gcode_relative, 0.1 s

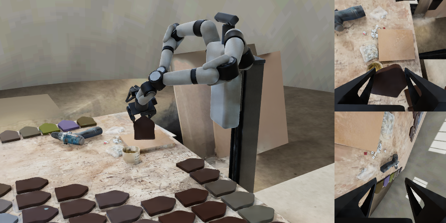R 435 -170 159, 81 21 -55, 47 32 82, 68. L 453 89 179, -11 -51 -85, -99 -1 14, 72. Camera 914 1700 824, -32 -88 -34, -94 34 0

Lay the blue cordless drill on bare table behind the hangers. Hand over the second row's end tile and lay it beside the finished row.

T1 G91 G1 X-3.0 Y9.0 Z3.0 A-1.9 B-2.8 C1.6 S61.9
T2 G91 G1 X5.5 Y-12.5 Z1.3 A-0.8 B1.4 C3.6 S30.7
